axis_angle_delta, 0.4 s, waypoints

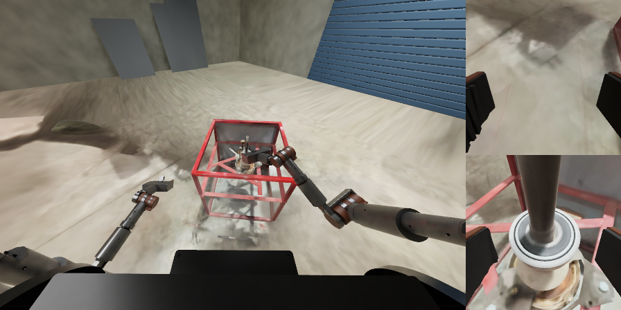R 751 -93 459, 77 31 -56, 37 -93 0, 72. L 668 468 265, 75 3 -66, 2 -100 -2, 72. Base. Camera 154 0 1030, 71 1 -70, 1 -100 0

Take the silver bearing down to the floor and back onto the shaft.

right position: 1.6 0.7 -1.1; rotation: -0.25 -0.03 0.97 0.4; gripper: 3.1
left position: 0.0 0.0 0.0; rotation: -0.36 -0.47 0.81 0.1
base: 0.0 0.0 0.0
